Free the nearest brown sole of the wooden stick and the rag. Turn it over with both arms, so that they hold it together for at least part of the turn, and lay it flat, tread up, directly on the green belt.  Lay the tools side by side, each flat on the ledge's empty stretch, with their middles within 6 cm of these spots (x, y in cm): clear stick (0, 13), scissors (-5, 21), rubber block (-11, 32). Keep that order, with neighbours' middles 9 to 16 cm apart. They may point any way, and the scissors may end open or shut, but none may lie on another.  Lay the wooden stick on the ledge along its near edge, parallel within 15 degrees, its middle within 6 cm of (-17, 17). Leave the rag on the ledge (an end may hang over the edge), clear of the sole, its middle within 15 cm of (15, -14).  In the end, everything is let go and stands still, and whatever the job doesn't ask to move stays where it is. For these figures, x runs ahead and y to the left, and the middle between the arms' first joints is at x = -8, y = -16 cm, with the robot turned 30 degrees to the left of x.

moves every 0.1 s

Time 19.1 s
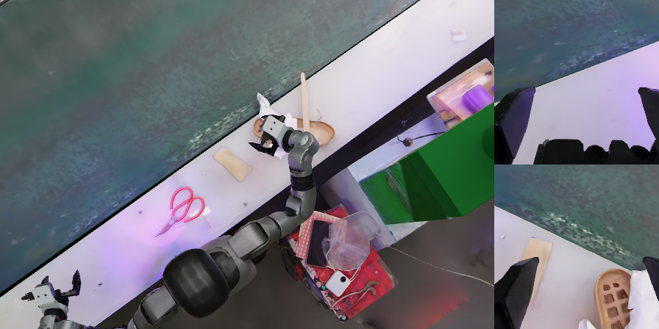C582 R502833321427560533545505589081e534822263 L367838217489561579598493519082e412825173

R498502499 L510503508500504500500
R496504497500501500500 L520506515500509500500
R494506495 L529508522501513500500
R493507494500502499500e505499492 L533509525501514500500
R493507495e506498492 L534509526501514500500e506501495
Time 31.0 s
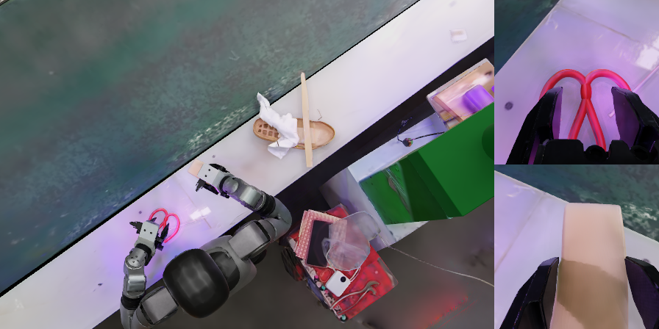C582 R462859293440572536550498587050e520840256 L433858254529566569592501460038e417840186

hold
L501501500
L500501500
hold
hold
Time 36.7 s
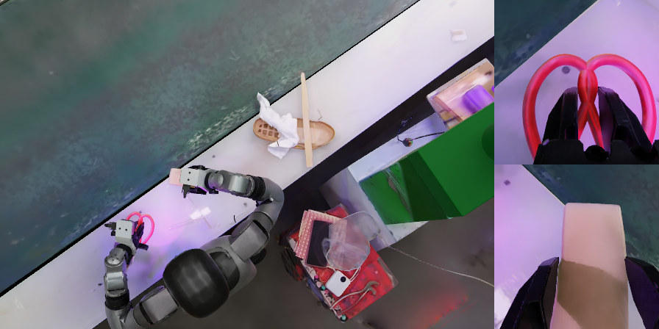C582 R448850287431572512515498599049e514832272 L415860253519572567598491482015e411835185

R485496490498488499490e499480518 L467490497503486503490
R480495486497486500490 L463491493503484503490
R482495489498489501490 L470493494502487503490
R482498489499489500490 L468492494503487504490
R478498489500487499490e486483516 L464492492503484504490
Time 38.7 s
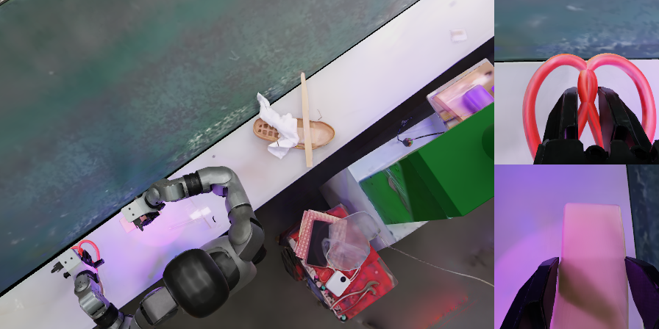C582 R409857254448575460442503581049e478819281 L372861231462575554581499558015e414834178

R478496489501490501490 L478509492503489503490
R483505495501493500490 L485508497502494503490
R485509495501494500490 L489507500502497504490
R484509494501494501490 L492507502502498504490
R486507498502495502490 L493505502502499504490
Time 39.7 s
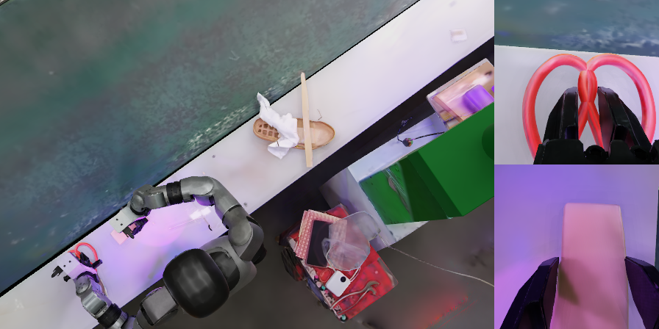C582 R402864248456576452430504572049e468819274 L368868230457573552577500564014e417836178

R496504502 L497497501
R495504503 L497498501
R496502503 L497498501
R496499503 L497498501
R496497502 L498498501
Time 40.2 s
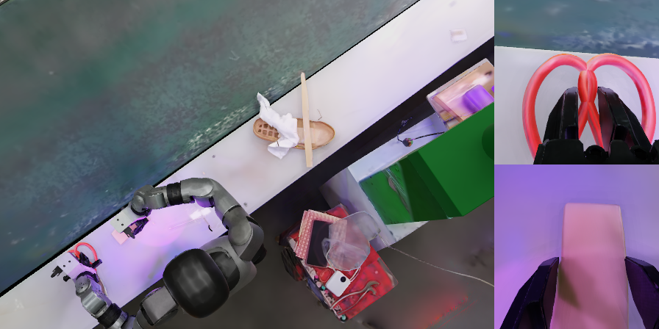C582 R402867248455576453430504572049e468820273 L368868230456573552576500564014e417836178

R496496502 L499498501
R496496502 L499498501
R497496501 L499498501
R497496501 L499498501
R497496501 L499498501
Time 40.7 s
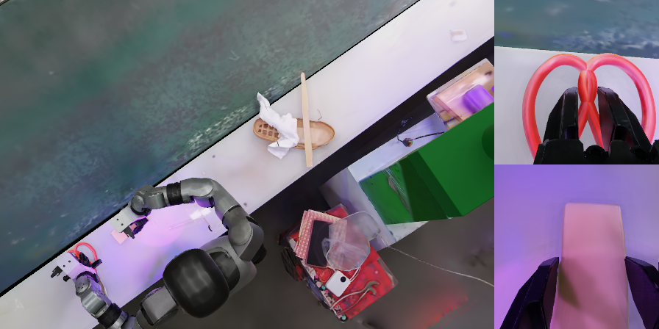C582 R401866248455576453430503572049e468820273 L368868230456573552576500564014e417836178

R498497501
hold
hold
hold
R500500500500500500514 L500500500500500500519
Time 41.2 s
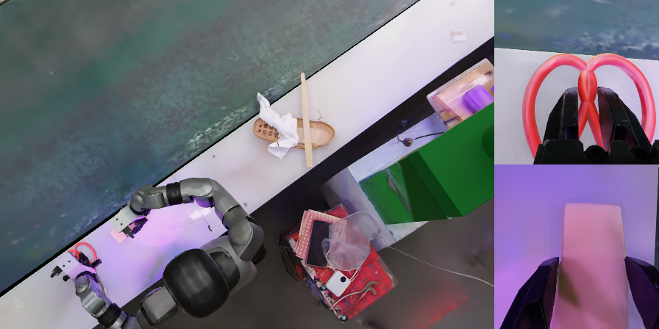C582 R401866248454576453430503572050e468820273 L368868230456573553576500565016e416836178

R500500500500500500514 L500500500500500500519
R500500500500500500510 L500500500500500500515
hold
hold
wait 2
R500496500 L501487500
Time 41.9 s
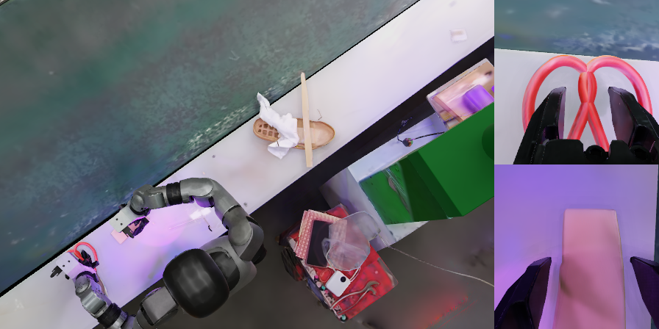C582 R401866248454576453430503572062e468820274 L367867230456573552576500565033e416835178

R500491500 L501473500
R501482500 L507469505499508500500
R501477500 L514472509499516499500
R509476501496501502500 L518485512499521499508
R517479503494501504500 L520495514499522498508
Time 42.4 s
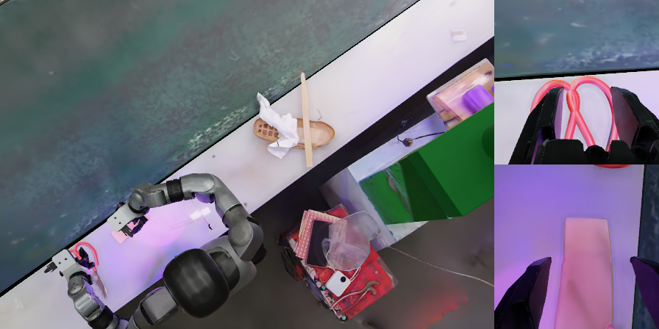C582 R402858250453575454431501572062e470817277 L371855233465572559587502549038e411829177

R525490504492501506500 L521502515499523498509
R528500502491500507500 L519504514499523499506
R530503502491501508500 L519505512498522499508
R529501501492503509500 L519504511498522499505
R530499500493505509495 L519503510498522499507
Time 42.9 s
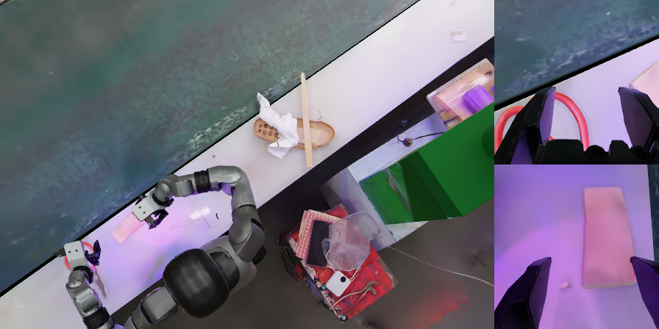C582 R416859254444566449434502575061e488823282 L380855239489574567599501515050e408822176

R530498499494506509495 L518502511498522500505
R530496499494507508500 L519502511498522500508
R529495499495508507500 L520502510498522499505
R530494498495510506500e544507488 L520503508498522499508
R530494498496510505500e544504485 L520503508498522500505
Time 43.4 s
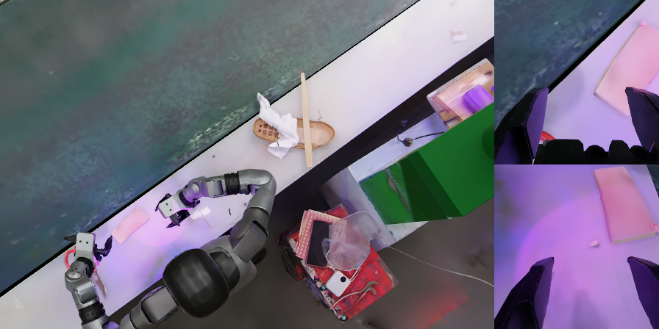C582 R431859255432557454446503584057e508826279 L389855245514575565598500479062e404819179

R530493499497510504500 L520504507498522500508
R531494500499511503500 L520504507498522500505
R530494497499510502494 L519505506498521500508
R527493495498509501494 L517505505499518500506
R520494495498507501500 L513505503499514499500
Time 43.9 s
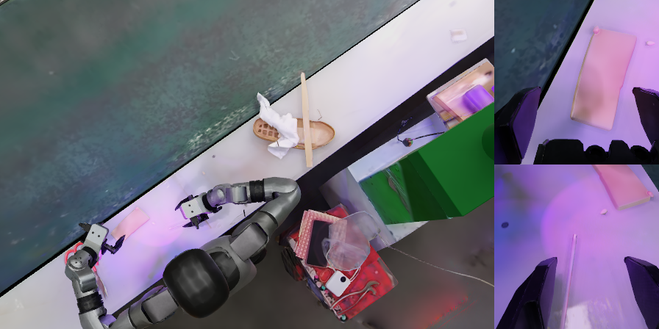C582 R444858256424556466460501591052e525822273 L398856248534575557586500449073e402819184

R517495494498506500500 L511505503499512499505
R515496495498505499500 L510503503500511500505
R514498495498505499500 L509503503500510500500
R512499495497504499500 L507502503500509500500
R510500494497503499500 L504502503500506500500
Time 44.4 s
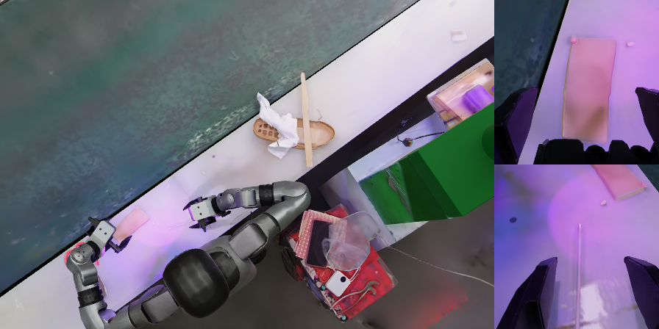C582 R449856256422556472466500594052e531818270 L402857250543575550576499435078e401820187

R509500495497502498500 L504502502500506500500
R510500494497503498500 L505502502500506500500
R510501495497503498500 L506501503500507500500
R509501495497502498500 L505501503500505500500
R506501495497501499500 L502500502
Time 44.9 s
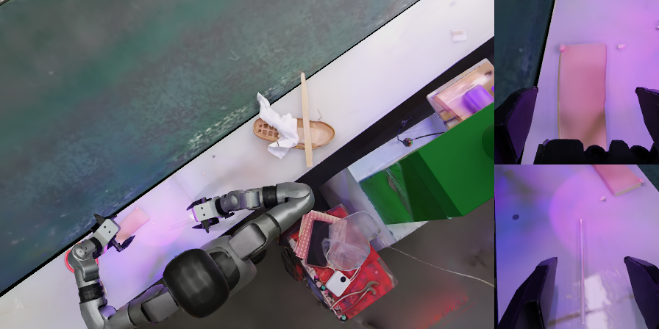C582 R451856256421556475469500595052e533816269 L405857251548575545569499428078e400821189

R505502495497501499500
R504502495497501499500 L499499502
R504503496498501498500 L498499502
R505503495498500498500 L498499502
R505503495497500498500
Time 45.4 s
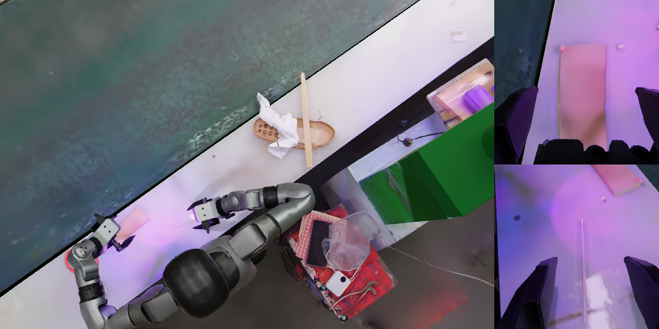C582 R452856256421556475470501595052e533815269 L405857251548575545569499428078e400821189

R503503496
R502501497
R502502498
hold
hold
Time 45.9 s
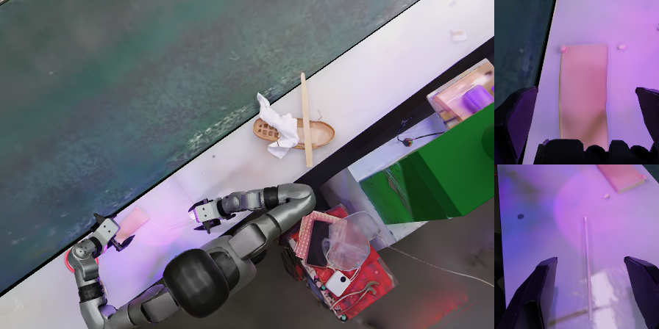C582 R452856255421556474470503595052e534815268 L405857251548575546569499428078e400821189

hold
hold
hold
R499503500501500498474 L501502500500501500493
R498506500502499497474 L501505500500501500493
R499506500502499496487 L501505500
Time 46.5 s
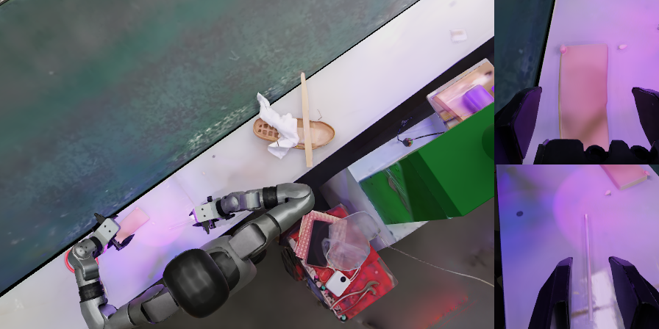C582 R452858255423558474470503595027e533816269 L405858251548575545569500427071e401821190

R499507499501499496500 L500506499
R499508500501499496500 L501508499
R499507499501499496500 L501508499
R500508501502500496500 L501509498
R500508500502500496500 L500510498
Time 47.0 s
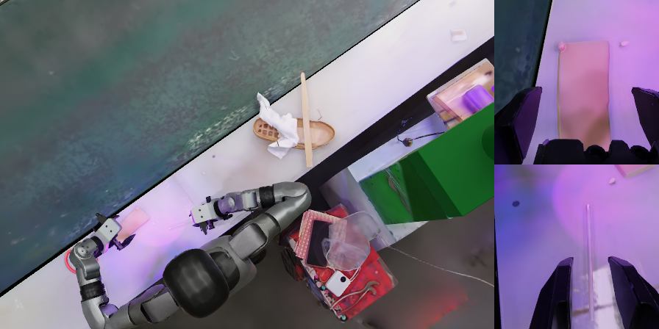C582 R452861255427563474469503595027e531818270 L405861251549575545568500427071e401822190

R500507500502499496500 L500509498
R500507501502499498500 L500509498
R500507501 L501510498
R499507502 L501509498
R499507502 L501509498
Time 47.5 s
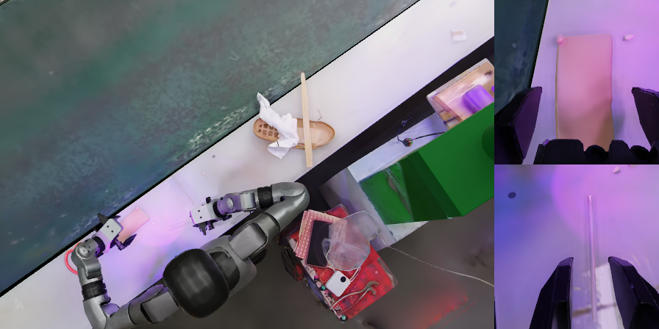C582 R452864255428565474469504595027e530820270 L405864251548575545568500427071e402824190

R499507501 L501510498
R500506501 L501509498
R499507501 L501508498
R499508501 L501507498
R499506502 L501506498
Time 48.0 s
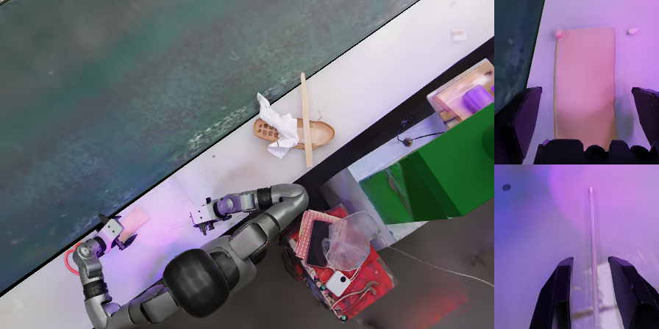C582 R452867254428565474469504595027e529822269 L405866251548575545569500427071e402825190

R500506502 L501505498
R500507501 L501503498
R500507501 L501503498
R500500500500500500500 L500500500
R500500500500500500500
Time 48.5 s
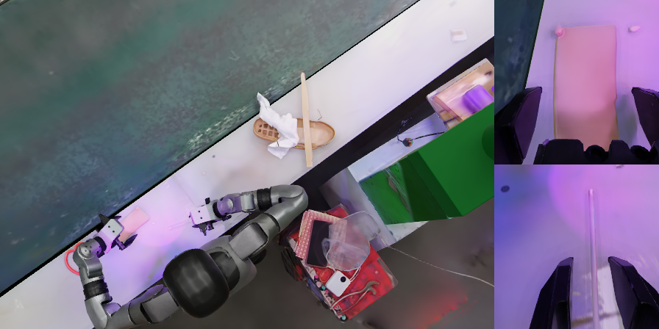C582 R451867254427563473468503595027e529823269 L405867251548575545569500427071e402825191

hold
hold
R500501501502501498474 L500502500500500500460
R500501501503501497474 L500505500500501500460
R501501502503501497488 L500504500501501500474
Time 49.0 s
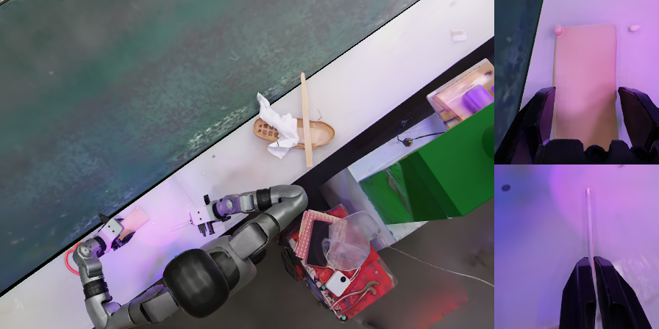C582 R451867254428564474468502595004e529823269 L405867251549575545568499427049e402826191

R501501501 L500503500500500500482
R501502501 L500503500500500500482
R501502501 L500503500500499500482
R501502501 L500503500
R501502501 L500503500
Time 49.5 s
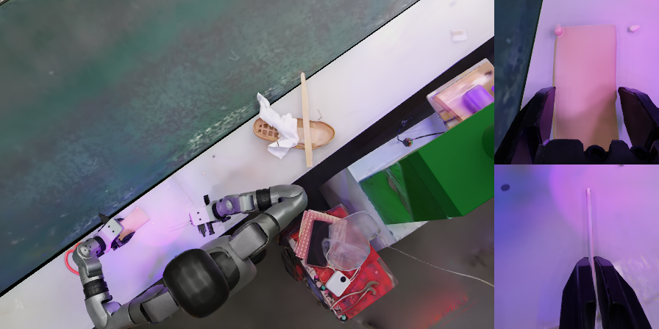C582 R451867254428565475469502595004e529823269 L405867251550574545568499426049e402826191

R501501501 L500502500
R501501501 L500502500
L500502500
L500502499
R500496501500500501497 L500490499
R500491501499500502497 L500478499
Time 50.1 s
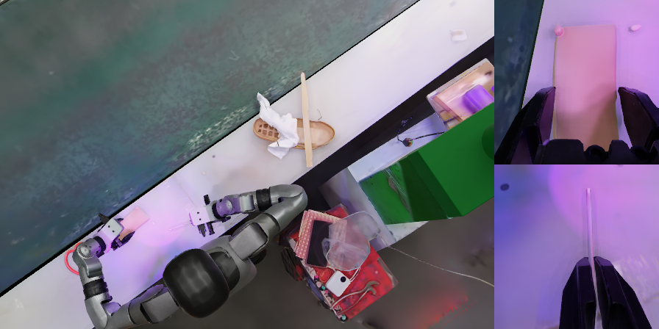C582 R451867254428565475469502595004e529822269 L404866251548575545568500427049e402825190

R499482500498500504497 L493469493499493500490
R497474498497499507497 L486465489500487499490
R486469496495497511497 L480474485501482499490
R478470496494495513497 L478483486502480498490
R469478495495493512497 L475488485502479499490
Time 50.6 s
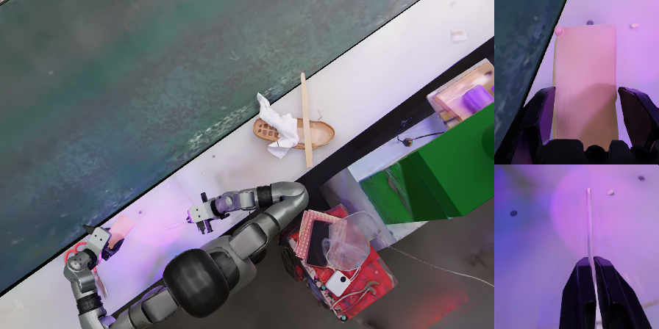C582 R448859255424558471466502594004e528821271 L397858244537577552583498445049e402818182

R466487496496493510497 L472488484502478500490
R466493493497496506497 L469489481502478501490
R469496492498499503497 L468489480503478501490
R470495490500501501497 L466489478503479502490
R470494488500503500497 L464489477502479502490
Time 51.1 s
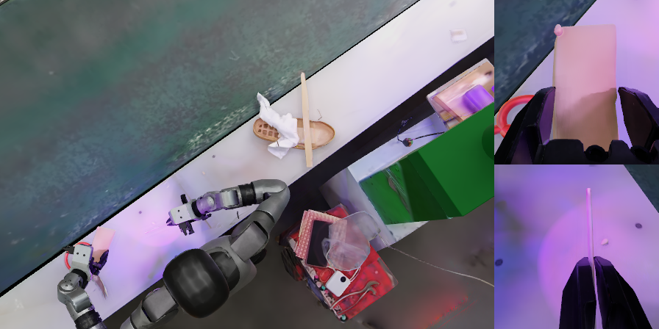C582 R433856252421552468464502593004e515830274 L385856233518577561597498475049e406815174

R480495491 L473490485502486502490
R482495490500503499497 L474491483502486502490
R478493490501505499497 L472493478501484502490
R479492489501503500497 L476494480501486501490
R480495490501504498497 L475494480502485501490
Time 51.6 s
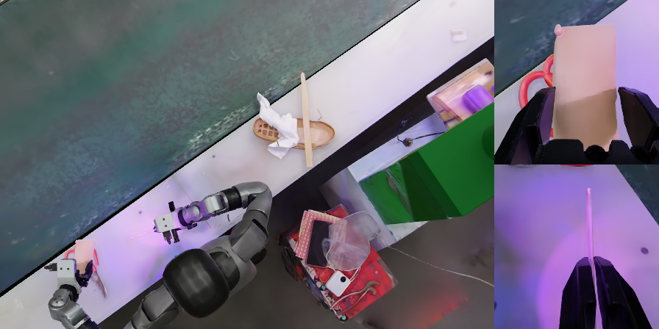C582 R424856248421556474470502595004e502835272 L374855225502577564600500497049e409814170

R475496489502506498497 L472495476502483501490
R479495489500504499497 L478496480501486501490
R480498492501505498497 L477496479501485501490
R475498490501507497497 L476499475500482501490
R469498483500508497497e459508471 L473501470501478500490
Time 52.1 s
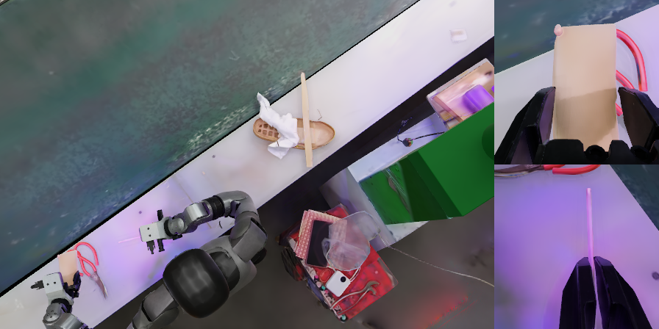C582 R414856242423561481478501597004e489839266 L364855215485576563598501522049e411815168

R470502485500509495497 L475501470501478500490
R472510489501509495497 L477501471501477500490
R474516492502508496497 L479502471501478500490
R482517495502505499497 L482508474501480500490
R488512495 L485513478501484500490
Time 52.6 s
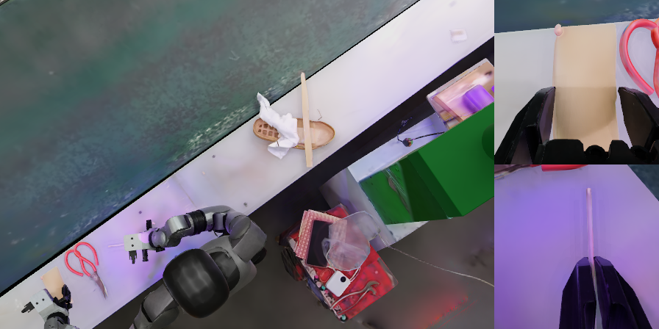C582 R405864239427568491488501599004e478840257 L356858204466576556585501552049e413817167

R491507496500501503497 L488513483501487500490
R492503495499500503497 L492510487500491500490
R493500496499500503497 L496510492499495500490
R494498495499499504497 L498510496
R496498495499499503497 L499510497
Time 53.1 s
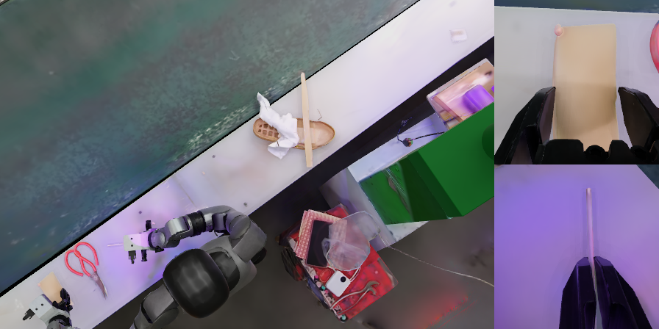C582 R404867239427567492490501599004e479840257 L354863201460575553579499561049e413820168

R497499496 L499509497
R497500496 L499508497
R497500496 L499507497
R498501496 L499508497
R499501497 L500505498
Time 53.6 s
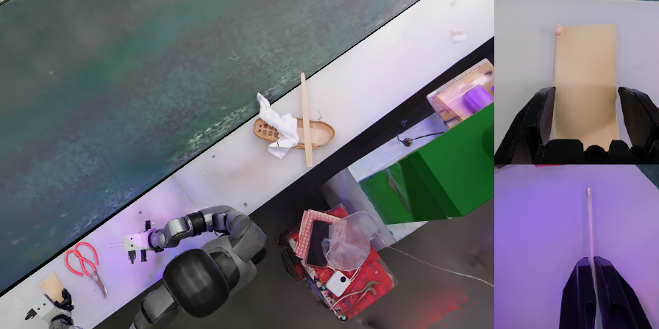C582 R403867238425566491490502599004e479840257 L353867200460575553579499561049e413822169

R499500497 L500502498
R500500497 L501501498
R500500497 L501501498
R500500497 L501501498
R499500497 L501501498
R500500497 L501501498
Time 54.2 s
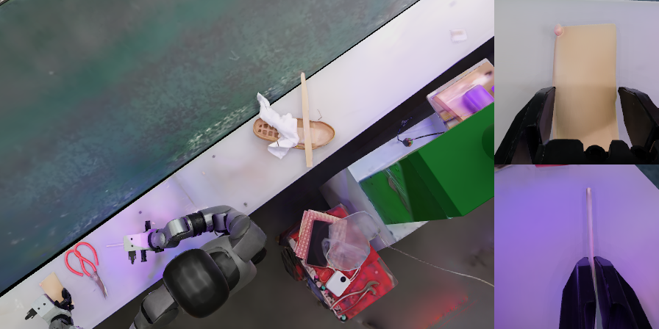C582 R403867238425566491490501599004e479841257 L353867200460575553579500561049e413822169

R500500497 L501501497
L501501498
hold
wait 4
R500500500500500500515 L500500499500499500514
R500500500500500500515 L500500499500499500514
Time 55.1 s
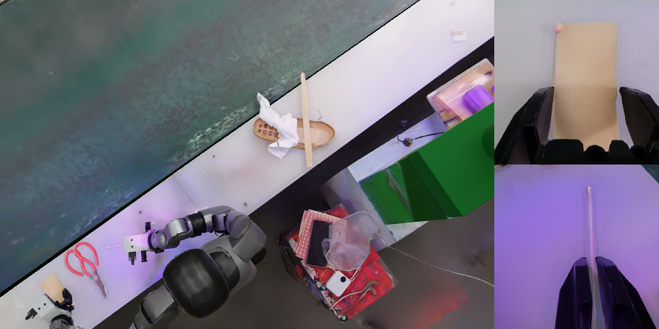C582 R403867238426566490489502599012e479841257 L353868199460576552579500561056e413822169

R499499501500501501511 L499499500501500500511
L498497503
L498498502
L499498502
L499499501
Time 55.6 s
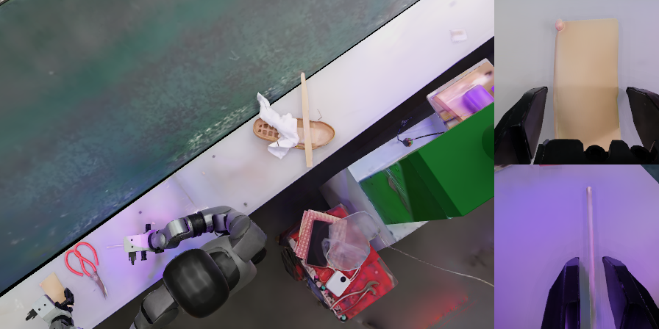C582 R403867237425566491489502599018e479841257 L353867199460576552579500561062e413822169

R500487501 L499493501
R500474501 L499486501
R508468510499502502500 L500478501
R516469517498504505500 L501472502501501500500
R517476519499505505500 L501474503
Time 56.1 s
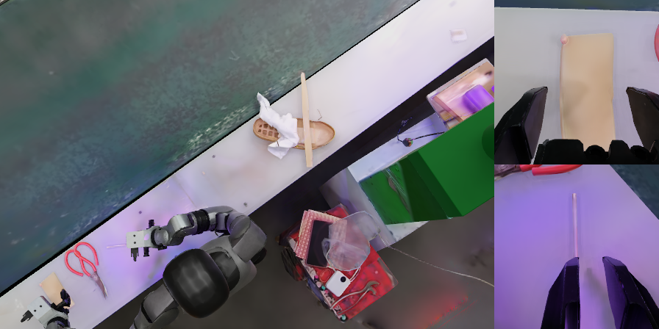C582 R408860242425566494493501600018e481841257 L353860199460576551580501561062e413819167

R519485520499505506500 L501477505503504501520
R522493524499506506500 L501480507505506501520
R525497528498507507500 L501479507505508502511
R512492514498504508500 L500486504503505501500
R512492515498504508506 L500489504503505501500
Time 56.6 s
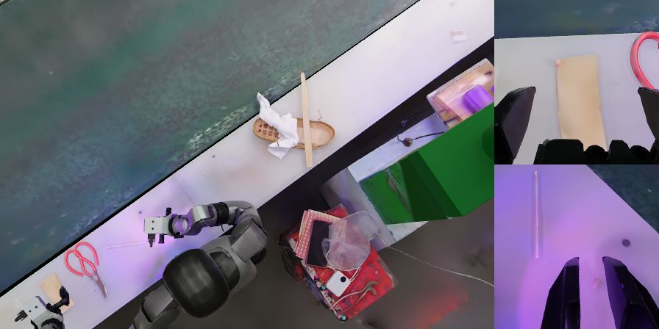C582 R418860252422562500501501600019e494843261 L353853202463573558585500553082e412815167

R516494520499506508507 L500489505504506501500
R524497529500508507500 L500486507505507502500
R512492519500505508500 L500490505504505502500
R512491520500506508500 L501486506504505502500
R518492523500507507500 L501481508505506503500
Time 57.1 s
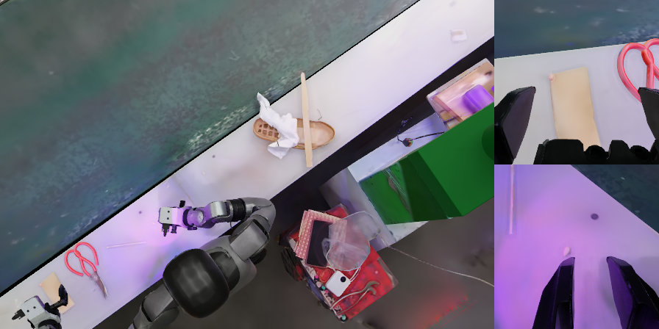C582 R428862261419559507510503599024e508841262 L353848204467569565589499545082e411814167

R526494530500510507500 L502477510506507503500
R513490520500506507500 L501483507505505502500
R513489520501507507505 L501484507504505501500
R520490524501509506505 L502482508504505501500
R529491529501511505500 L502477510505507502500
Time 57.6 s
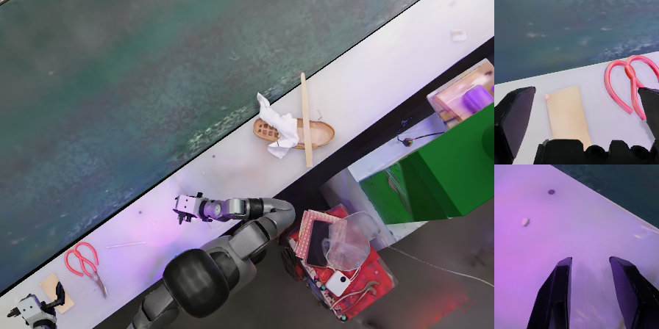C582 R440862270419556516523505597029e522836259 L354841208472564572593499537082e410812168

R516489521502507506500 L501484507504505501500
R516487521502508505500 L501488505503503501500
R522488523502510504500 L501490504503503501500
R531489527501512503500 L501488506503504501500
R518488518501508505500 L501491504502503500500
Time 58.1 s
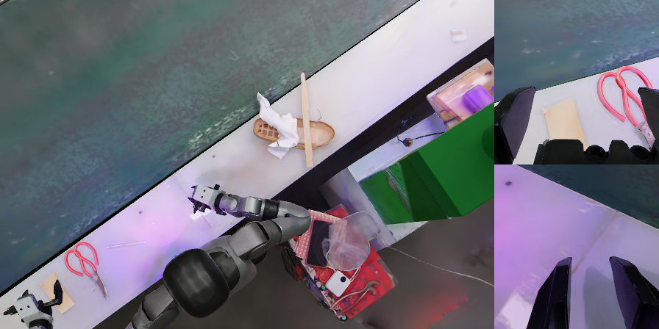C582 R452861279421555528536505593029e533830255 L354836210475561575595500531082e409811168

R518486518502508505505 L500496502
R524486520501510503505
R532486524501513502500
R519486518501509503500
R520485518502509503500 L500498501
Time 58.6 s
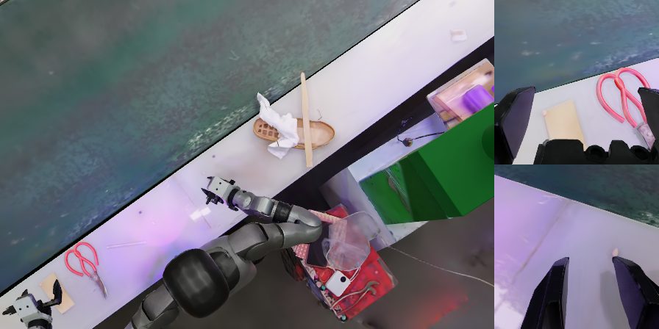C582 R463858286426554539549505587033e539823249 L354835210476561576595500531082e409810169

R526485519501511502500
R534485522500514501500e515473489
R520486517502509502500e509481496
R521486517502510502505
R529487518501513501505
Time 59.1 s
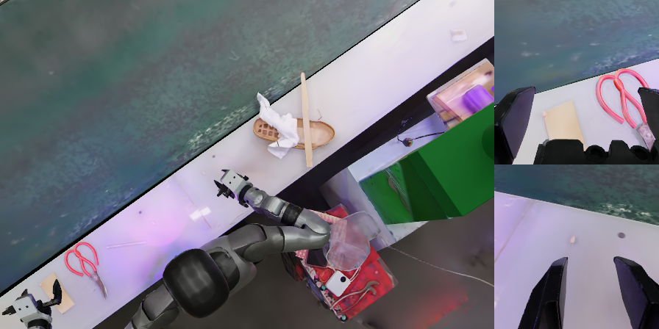C582 R475855292433556550563506578037e544815245 L354835210476560576595499531082e409810169

R537487520500515500500
R537485522502515500500
R538486521502515500500
R539487520502515500500
R540488518501515500506
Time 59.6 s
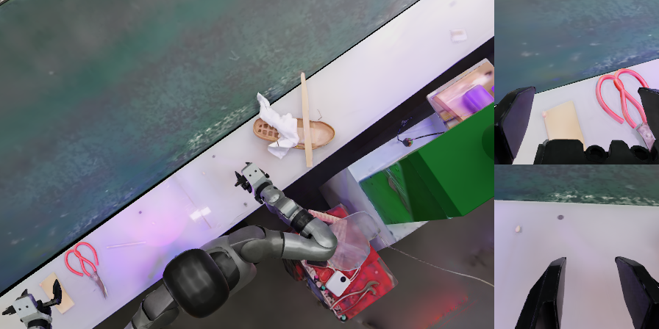C582 R493853298447558562579506562039e546807237 L354835210476560576595499531082e409810169

R541488517501515500506
R542489517501515500500
R543490516501515499500
R544491514501516499500
R545492513501516499500
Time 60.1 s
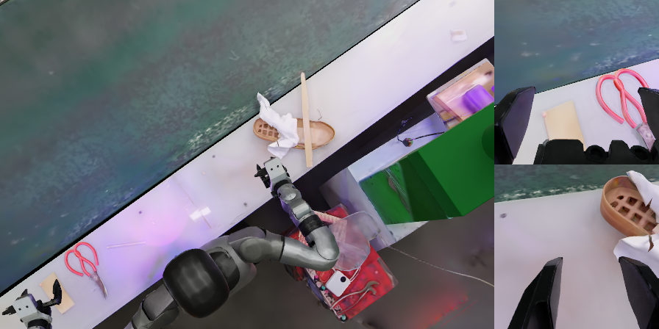C582 R511851302463561570590506542043e546803231 L354835210476560576595499531082e409810169

R530492511502511499500
R531493510502510499505
R536494509501512498505
R546494509500515498500
R532493508501511499500
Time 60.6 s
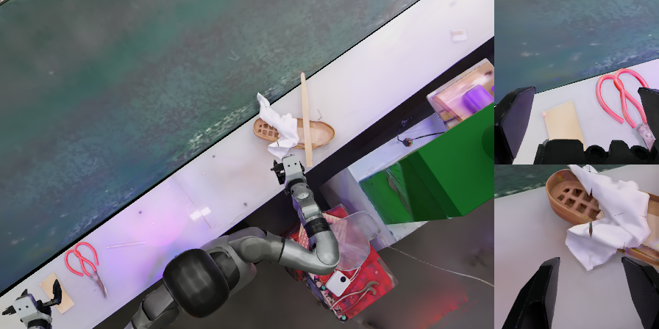C582 R526851305476562575596504527048e546801229 L354835210476560576595499531082e409810169

R533494507501511499500
R534495506501511498500
R537495506501512498500
R533495505501510498500
R525494505501508498500
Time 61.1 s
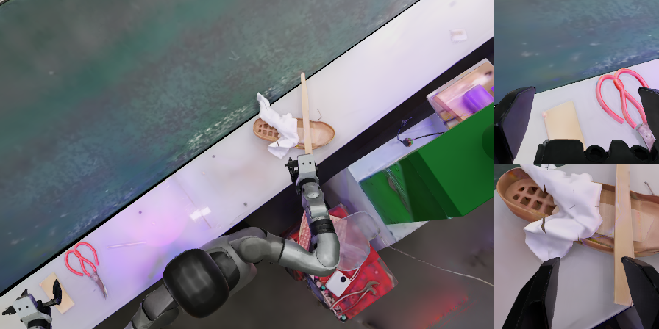C582 R537851306487563576599504513048e546801228 L354835210476560576595499531082e409810169

R522494505501506498500
R520494504501506498500
R519493504502506498500
R516493504502505499500
R516493504502505499500
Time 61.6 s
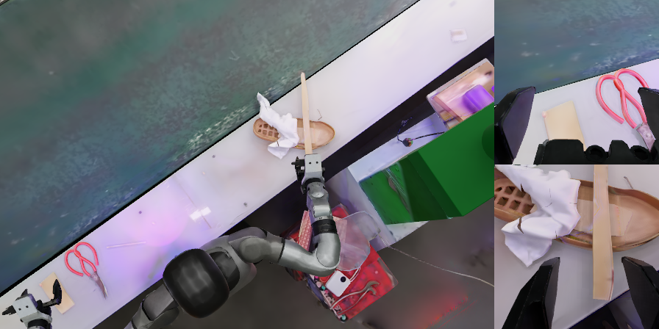C582 R543852306493564576600503507048e546801228 L354835210476560576595499531082e409810169

R515493505502504498500
R515492505502504498500
R513492505502504499500
R510492505502503499500e500502499
R507492505502502499500
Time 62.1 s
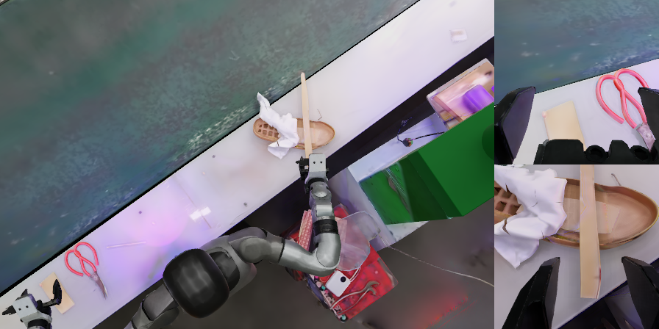C582 R546852306495565576600504503048e546801228 L354835210476560576595499531082e409810169

R506492504502501498500
R507492504502501498500
R507492504503501498500
R505493503503501498500
R503496502
